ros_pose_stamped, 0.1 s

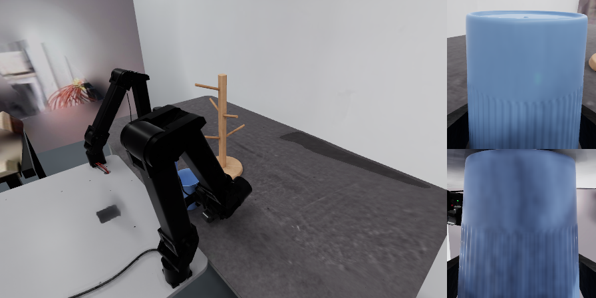R 149 -119 75, -9 98 -15, -100 -9 -2, 87. L 414 213 39, 61 -79 -7, -79 -61 1, 76. Camera -140 -642 554, 56 65 -52, 76 -65 0
right_pose: {position: {x: 0.1487, y: -0.1187, z: 0.0747}, orientation: {x: -0.566, y: 0.507, z: 0.476, w: 0.443}}
right_gripper: {position: 0.0872}
left_pose: {position: {x: 0.4138, y: 0.2128, z: 0.0386}, orientation: {x: 0.659, y: -0.320, z: 0.609, w: 0.305}}
left_gripper: {position: 0.0762}

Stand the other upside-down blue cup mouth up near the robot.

right_pose: {position: {x: 0.1483, y: -0.1187, z: 0.0745}, orientation: {x: -0.566, y: 0.508, z: 0.476, w: 0.441}}
right_gripper: {position: 0.0878}
left_pose: {position: {x: 0.4127, y: 0.2128, z: 0.0358}, orientation: {x: 0.661, y: -0.319, z: 0.606, w: 0.306}}
left_gripper: {position: 0.0650}
